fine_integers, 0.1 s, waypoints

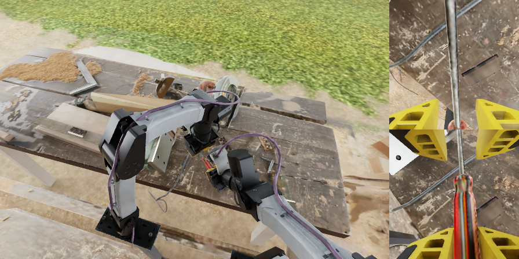R 238 -6 133, 48 60 -65, 78 -63 0, 19. L 295 63 145, 3 6 -100, 77 -64 -2, 32. Camera -107 -44 777, 60 19 -78, 30 -95 0
23798,-616,13308,-23108,-10987,-10706,1933,29530,6273,14476,-28041,-13187,-743,3248

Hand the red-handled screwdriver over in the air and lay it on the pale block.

23841,-686,13338,-23181,-10946,-10727,28,29521,6324,14472,-28021,-13319,-805,3144
